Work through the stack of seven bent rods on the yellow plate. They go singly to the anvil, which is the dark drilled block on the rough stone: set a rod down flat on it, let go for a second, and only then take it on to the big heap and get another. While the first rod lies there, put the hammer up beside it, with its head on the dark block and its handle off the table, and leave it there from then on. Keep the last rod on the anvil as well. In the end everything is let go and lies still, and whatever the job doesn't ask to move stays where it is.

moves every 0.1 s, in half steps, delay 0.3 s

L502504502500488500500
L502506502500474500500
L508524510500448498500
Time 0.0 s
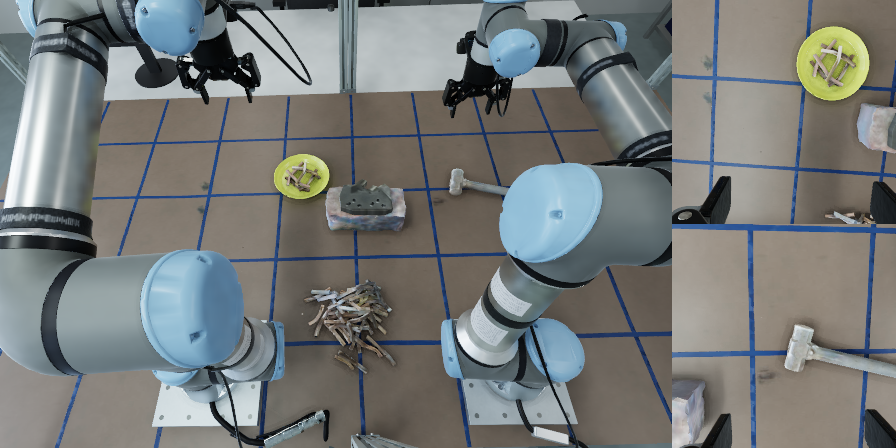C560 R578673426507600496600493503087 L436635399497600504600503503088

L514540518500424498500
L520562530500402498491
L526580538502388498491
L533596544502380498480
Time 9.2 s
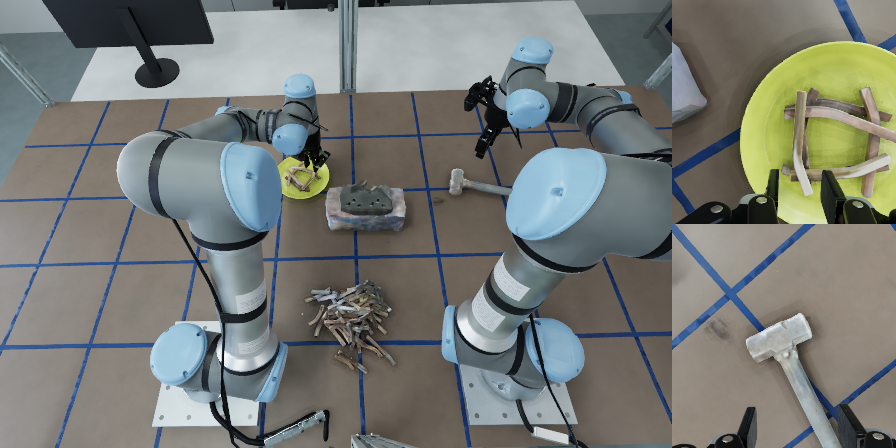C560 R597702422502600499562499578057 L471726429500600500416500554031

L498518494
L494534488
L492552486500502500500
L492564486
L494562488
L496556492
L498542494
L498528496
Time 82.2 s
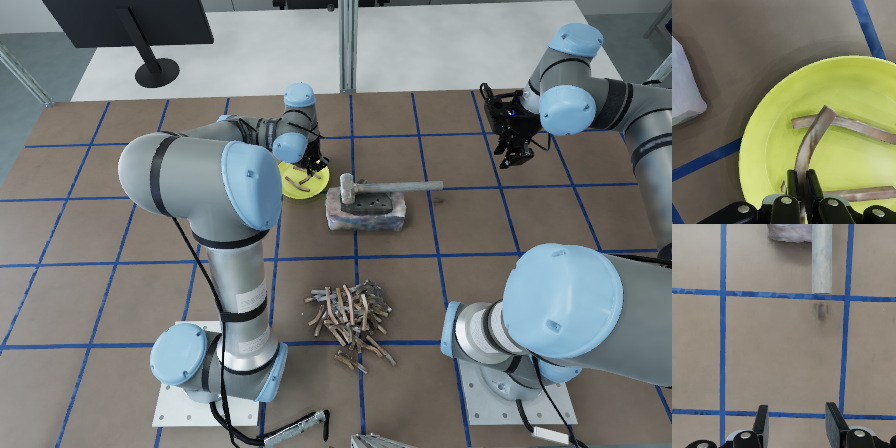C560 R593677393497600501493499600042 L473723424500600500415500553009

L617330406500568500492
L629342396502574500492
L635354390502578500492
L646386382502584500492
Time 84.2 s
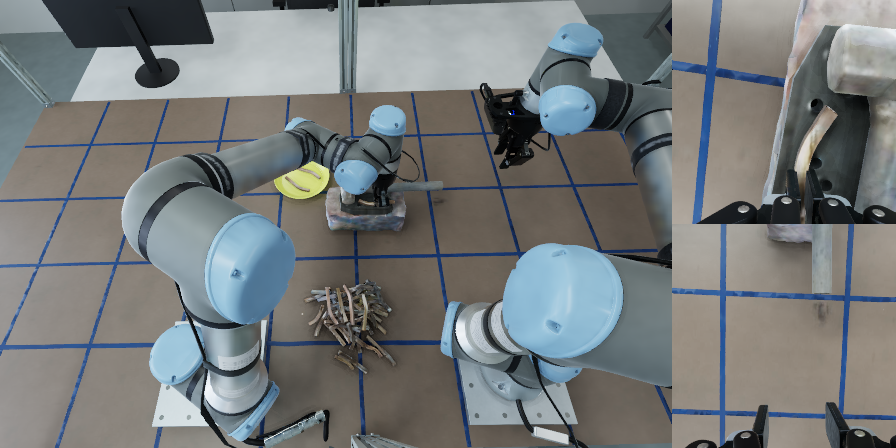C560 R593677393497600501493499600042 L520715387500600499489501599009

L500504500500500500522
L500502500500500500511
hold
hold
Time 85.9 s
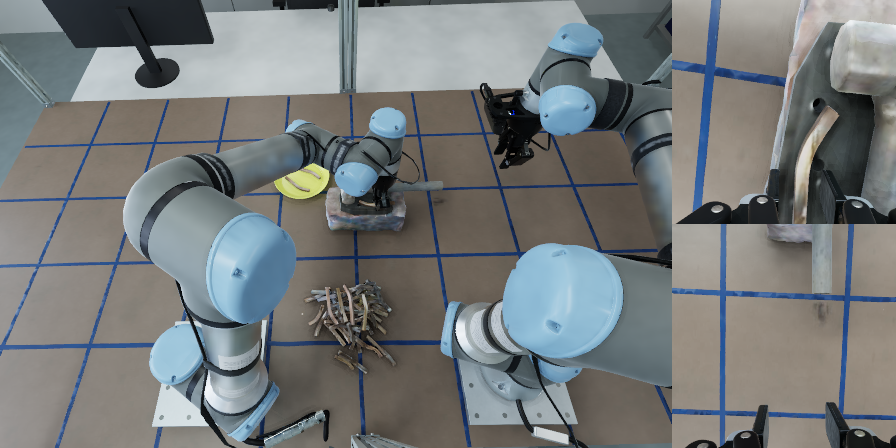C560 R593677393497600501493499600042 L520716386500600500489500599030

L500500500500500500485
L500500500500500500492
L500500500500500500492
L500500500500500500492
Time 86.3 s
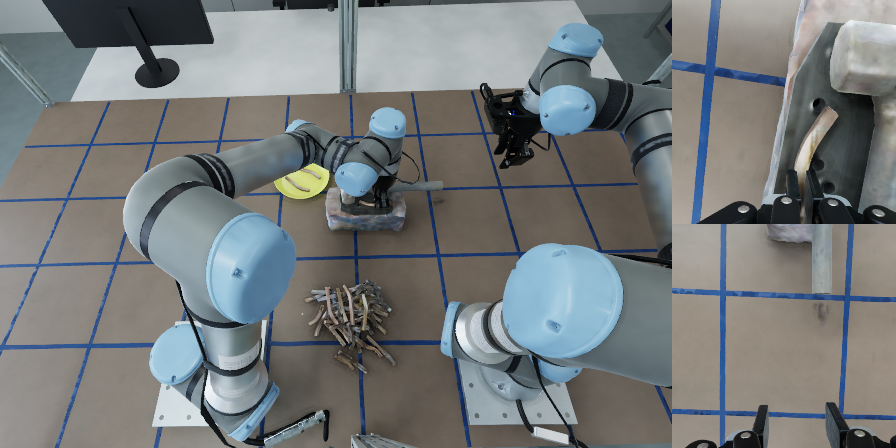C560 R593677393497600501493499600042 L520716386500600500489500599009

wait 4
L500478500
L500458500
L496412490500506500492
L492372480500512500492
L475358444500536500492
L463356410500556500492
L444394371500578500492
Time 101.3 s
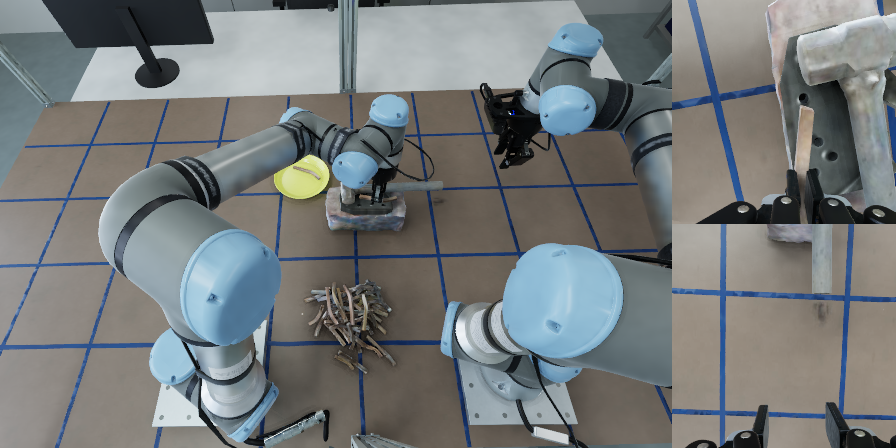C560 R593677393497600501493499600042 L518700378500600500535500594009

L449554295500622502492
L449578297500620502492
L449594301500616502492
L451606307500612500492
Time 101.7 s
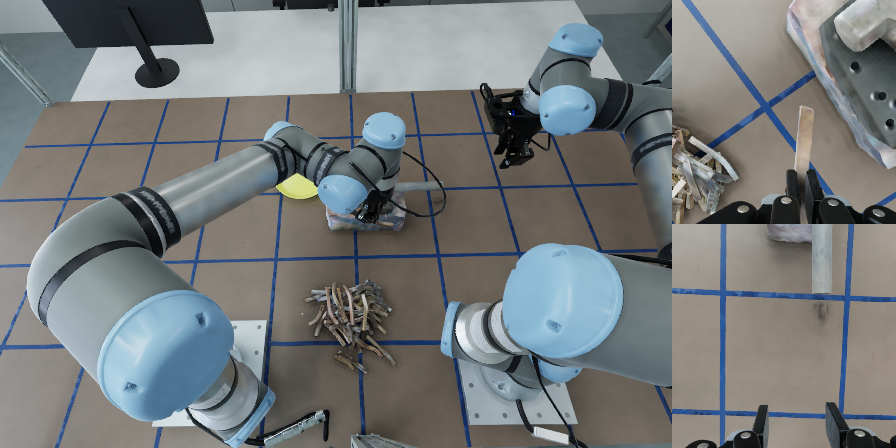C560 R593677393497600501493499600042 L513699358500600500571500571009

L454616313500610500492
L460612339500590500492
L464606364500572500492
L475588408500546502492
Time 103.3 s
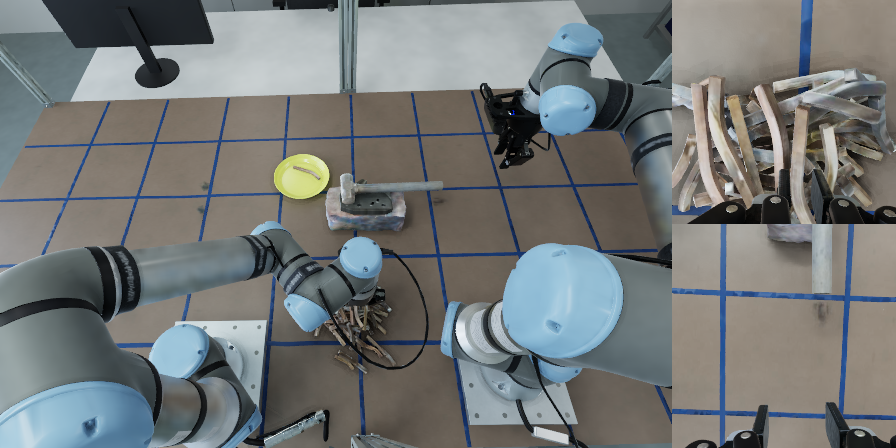C560 R593677393497600501493499600042 L503727317500600500600500499025

hold
hold
L500478502
L500456502
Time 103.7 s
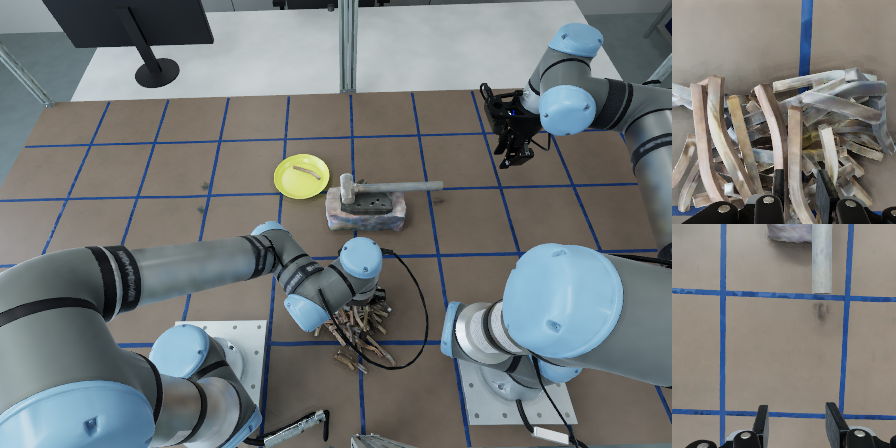C560 R593677393497600501493499600042 L503727317500600500600500499025

L492418530500490500500
L485386558500482500500
L471378600500468500500
L460380635500456500500
L452396665500448500500
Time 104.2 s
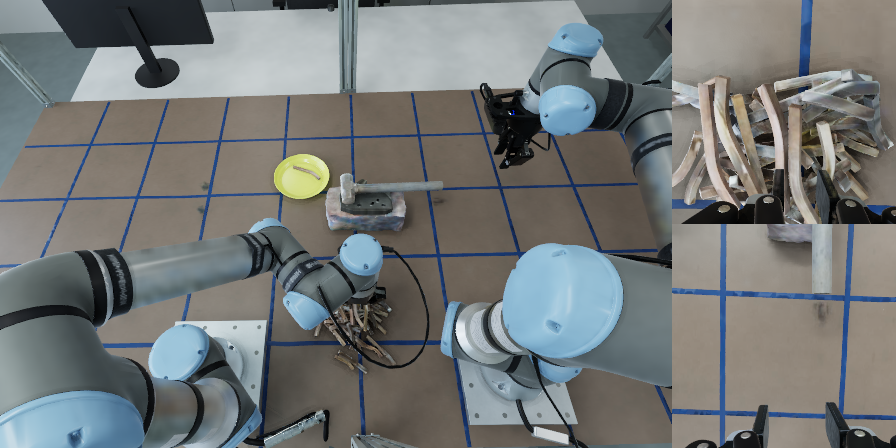C560 R593677393497600501493499600042 L502721318500600500600500501025

L446412683500442500500
L441430695500440500500
L439444703500440500500
L437460707500440500505
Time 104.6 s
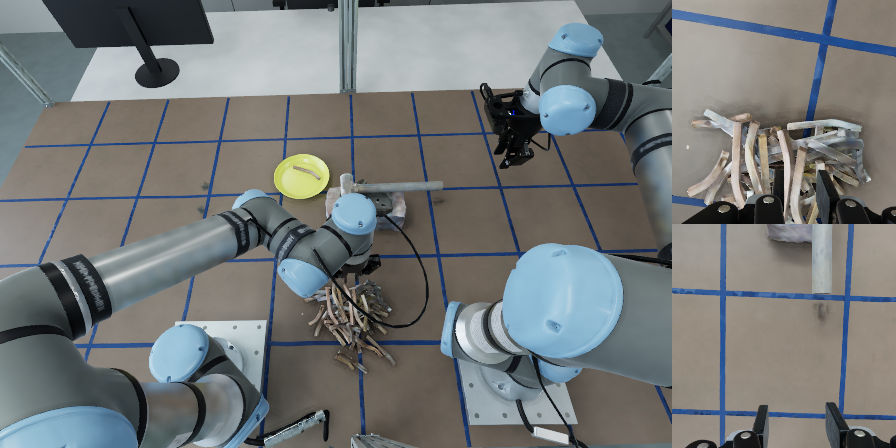C560 R593677393497600501493499600042 L497706338500600500598500522025

L437470711500440498505
L437482711500440498506
L435492713500440498505
L435502713500440500500
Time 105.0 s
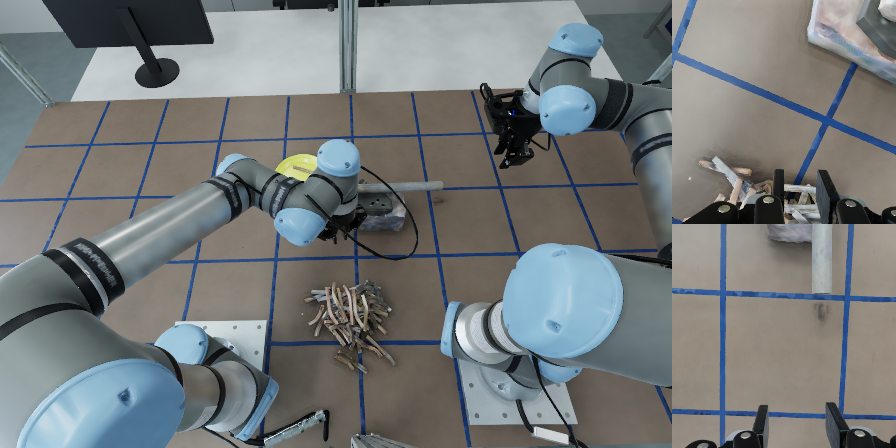C560 R593677393497600501493499600042 L490700362500600500589500545027

L435512713500440500500
L435524711500442500500
L437534711500442500500
L437550709500442500500
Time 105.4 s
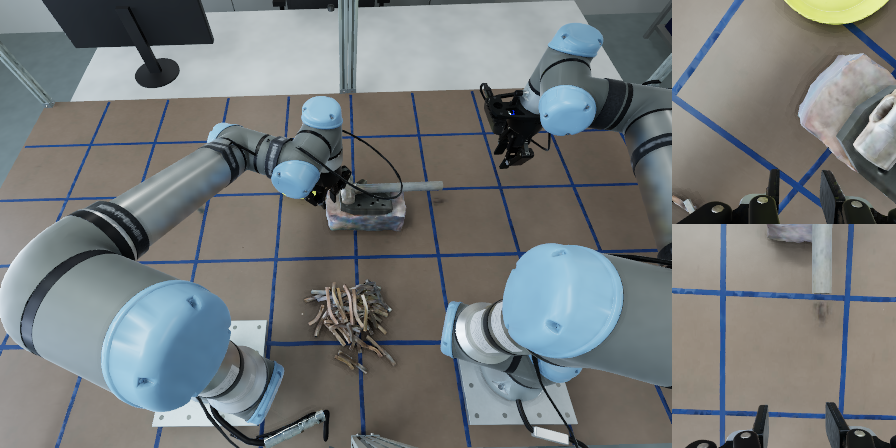C560 R593677393497600501493499600042 L484700384500600500577500563030

L439562705500444500500
L441584695500446500500
L444602687500448500500
L452628661500458500500
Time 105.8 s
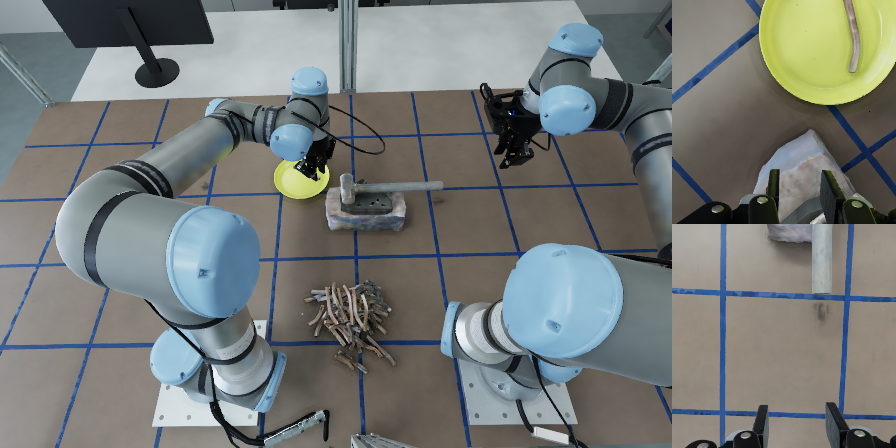C560 R593677393497600501493499600042 L476704409500600500560501580030

L460648637500468498500
L471640596502478498500
L479626564502488498500
L489590538502494500500
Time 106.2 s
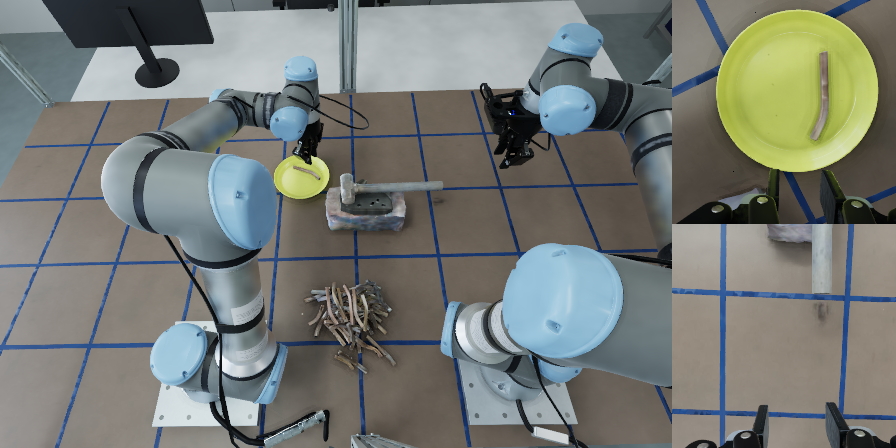C560 R593677393497600501493499600042 L470719432500600499542501591030

L492558520
L496532510
L496518504
L496510502
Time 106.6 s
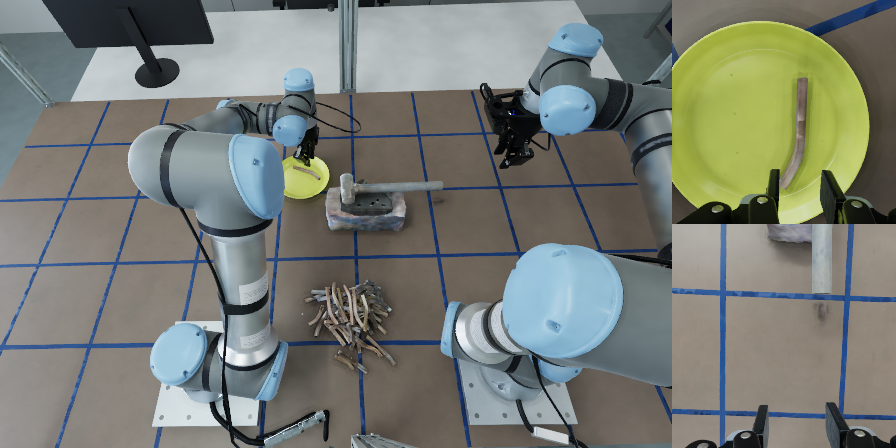C560 R593677393497600501493499600042 L468730438500600500538500592030

L498506502
L498504500
hold
hold
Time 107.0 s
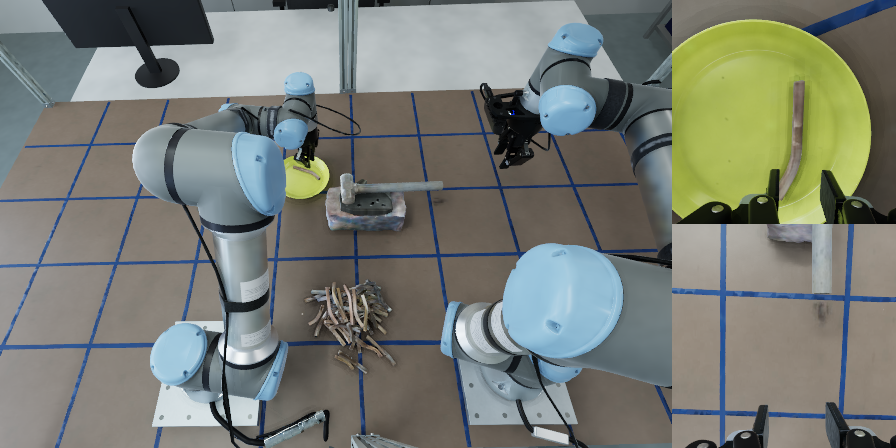C560 R593677393497600501493499600042 L468732438500600500538500592030

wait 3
L492516504500498500500
L484532508
L480548510500496500500
L478562510
L484560508
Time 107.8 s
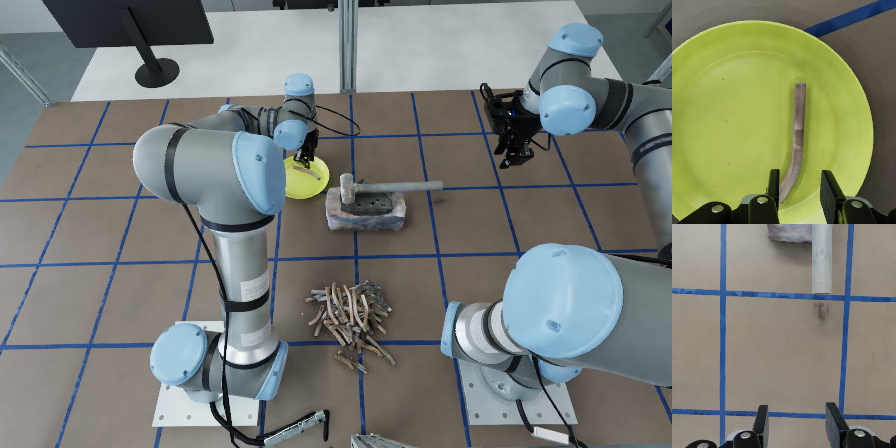C560 R593677393497600501493499600042 L467733438500600500538500593030

L490556504
L494540502
L498528502
L498516500
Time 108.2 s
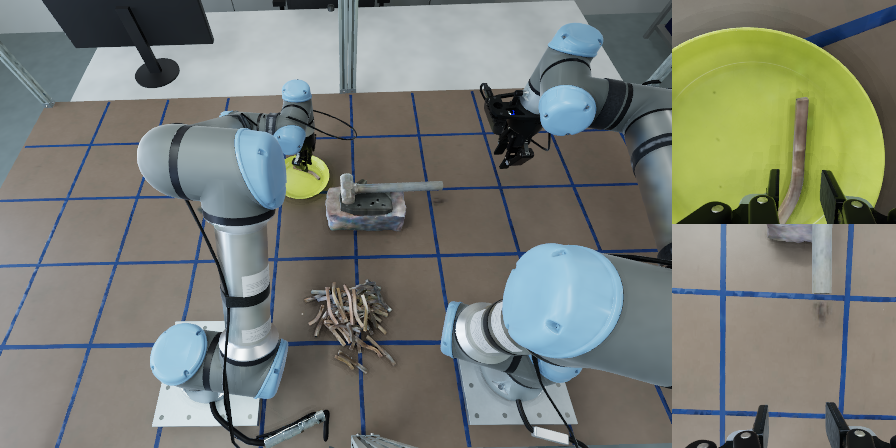C560 R593677393497600501493499600042 L465741439500600500536500593030

L500510500
L500506500500500498471
L500504500500500498471
L500502500500500498471
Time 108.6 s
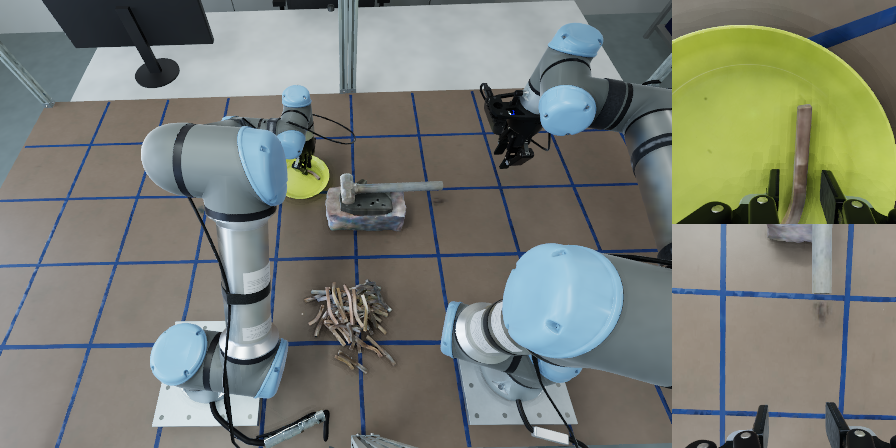C560 R593677393497600501493499600042 L464743440500600500536500593030

hold
L500500500500500500485
L500500500498500500492
L500500500498500500492
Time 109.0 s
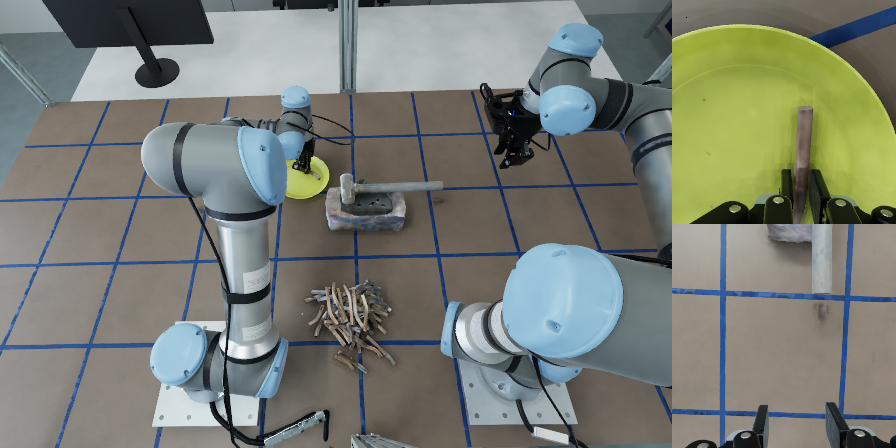C560 R593677393497600501493499600042 L464744440500600500536500593008

L502476498498500500492
L504452498
L522404482500494500492
L540362467502488502492
L565334443502482502492
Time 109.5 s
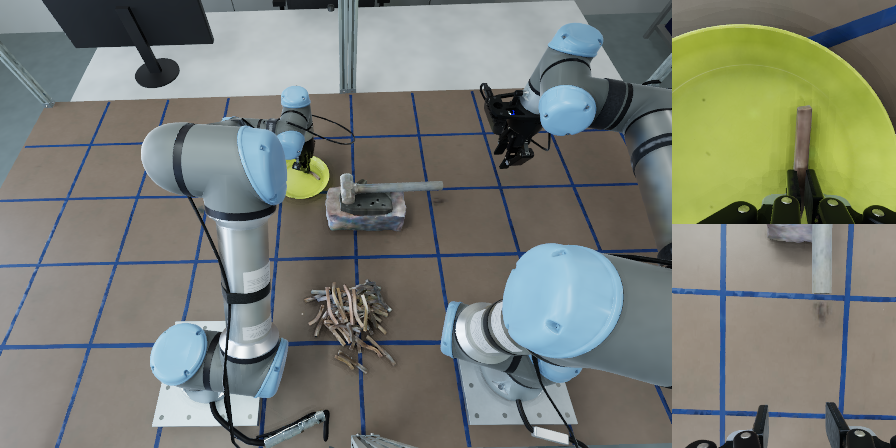C560 R593677393497600501493499600042 L464743439500600499536501593008

L583320425502478502492
L597316411502474500492
L607318401502472500492
L615326392502470500492
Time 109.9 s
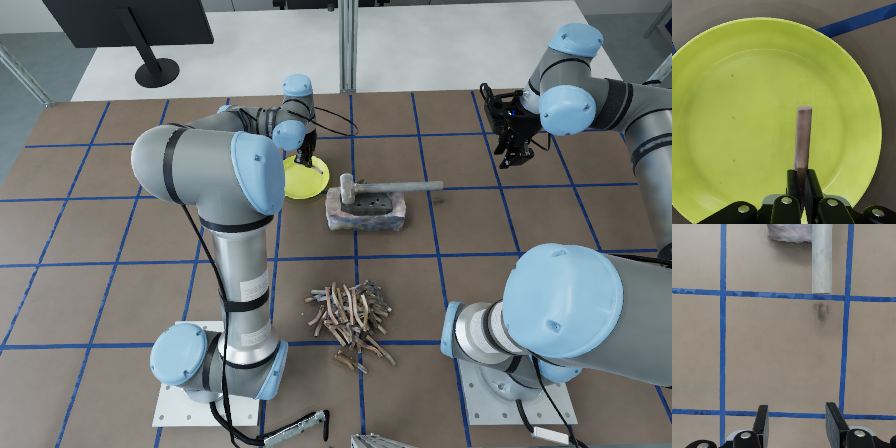C560 R593677393497600501493499600042 L470728435500600499531501595008

L622332384500468500492
L630344378500468500492
L636354372500466500492
L646378362500464500492
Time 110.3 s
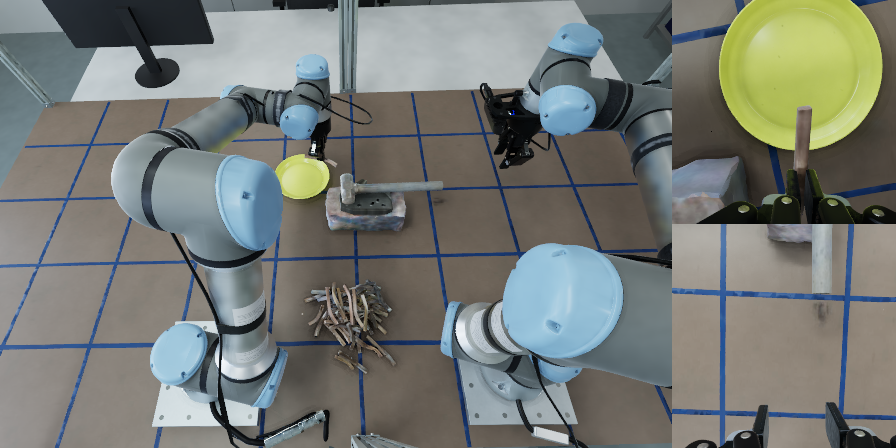C560 R593677393497600501493499600042 L484705421500600499518501598008

L652398356502462500492
L650460356502462500492
L646516360502464500492
L617584388502472500492
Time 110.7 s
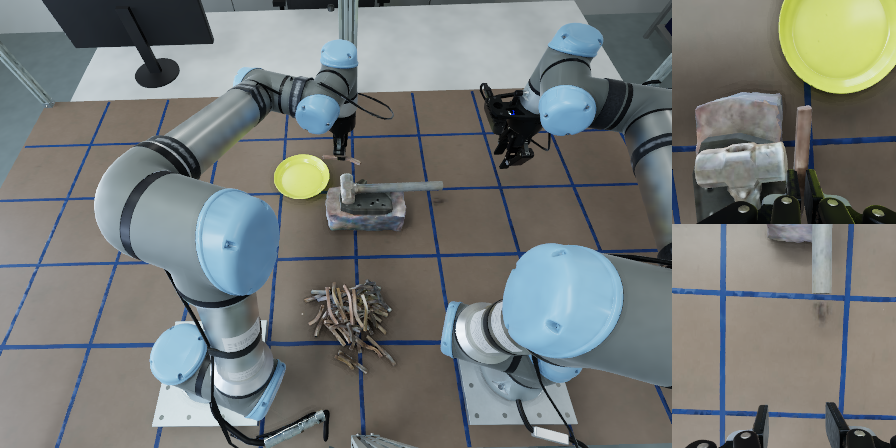C560 R593677393497600501493499600042 L499691407500600499506501600008

L589638413500480500492
L557650443500488500492
L536646464500494500492
L520616480
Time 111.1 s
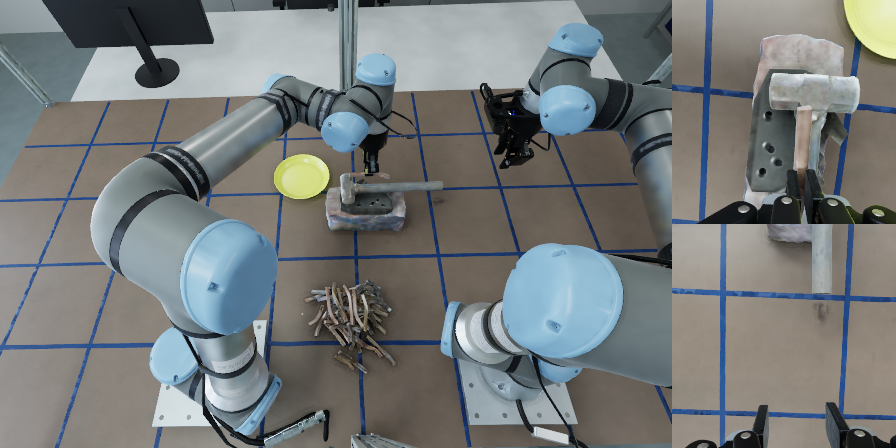C560 R593677393497600501493499600042 L516697391500600500491500600008

L510590488
L506560494
L502536496
L502520498
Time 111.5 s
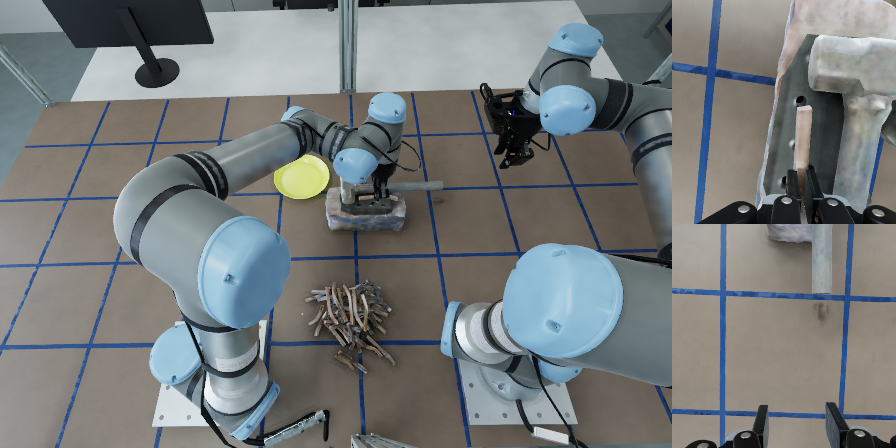C560 R593677393497600501493499600042 L519712388500600499489501599008

L502510498
L502504498500500502522
L502502498500500502522
L502500498500500500522
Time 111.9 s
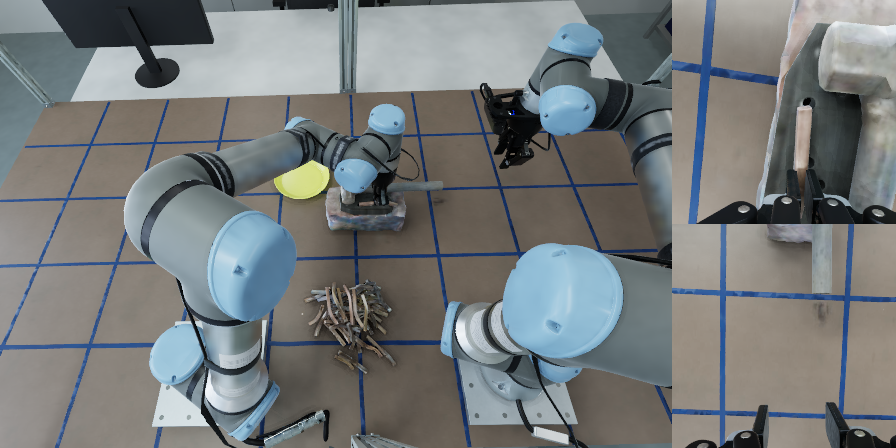C560 R593677393497600501493499600042 L520716388500600499489501599008

L500500500500500500522
L500498500500500500511
hold
hold
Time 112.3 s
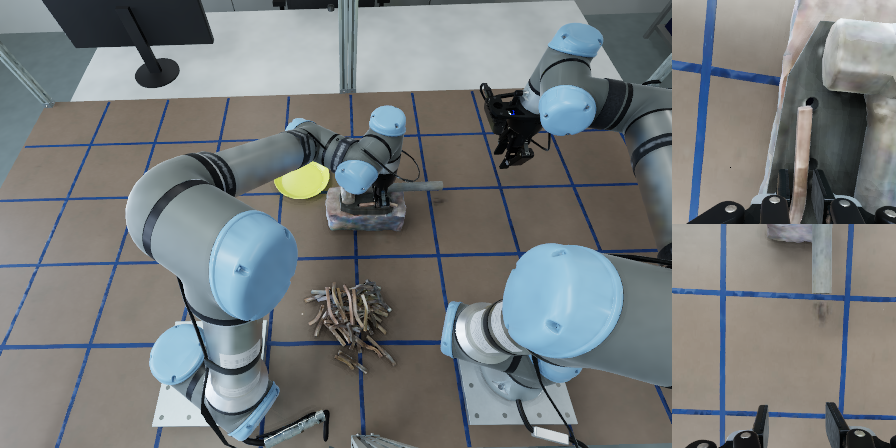C560 R593677393497600501493499600042 L520716388500600499489501599031

L500476502
L500454502
L498414500
L498380498
L480362482502500500533
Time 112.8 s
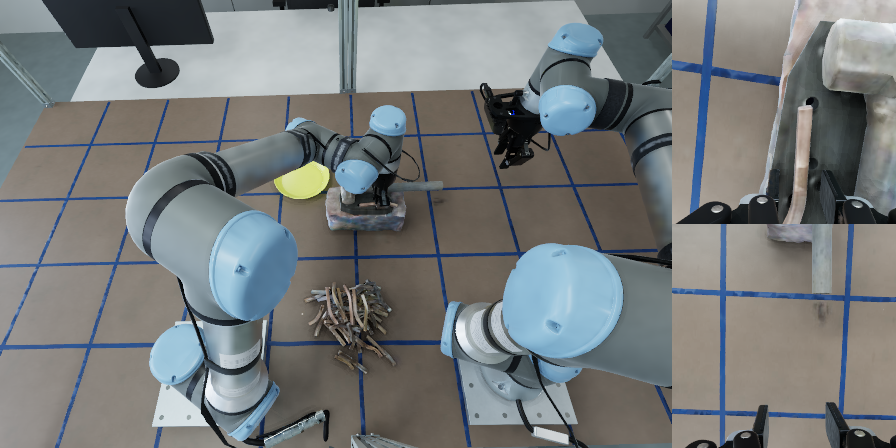C560 R593677393497600501493499600042 L520714388500600499489501599030

L466352464502500500533
L445356447502500500540
L429364433500500500540
L429386433500500500540
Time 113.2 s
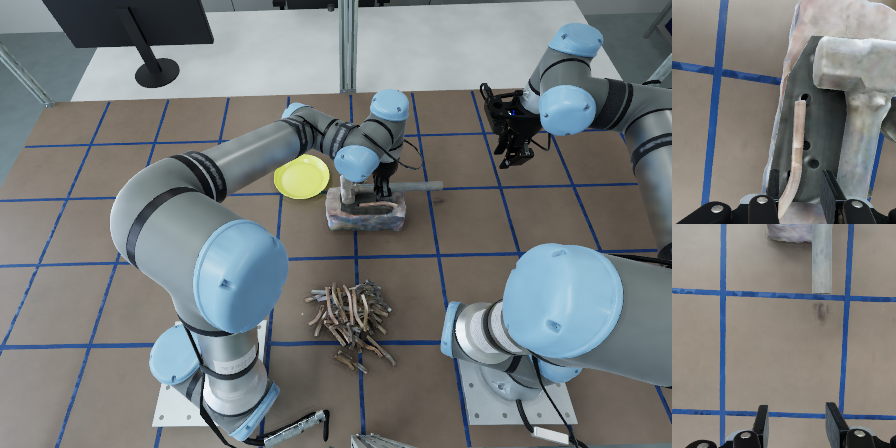C560 R593677393497600501493499600042 L519701387500600499489501599030

L433410437500500500529
L451440453500500500519
L468464470500500500518
L482482482500500500505
